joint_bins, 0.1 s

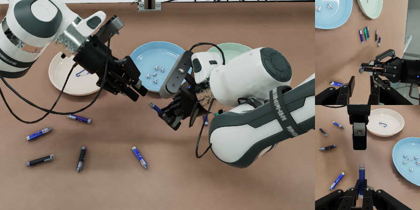R joints 11 31 34 -128 3 186 -31, 462 -33 108, 24 53 -81, 90 -43 -2, 12. L joints 0 42 -36 -99 -40 127 19, 490 33 157, -35 -72 -60, -17 -58 80, 36. Camera -8 -2 854, 55 -1 -83, -1 -100 1

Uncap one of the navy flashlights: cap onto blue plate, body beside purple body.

130 128 127 128 128 128 128 1 127 129 128 129 128 129 128 104
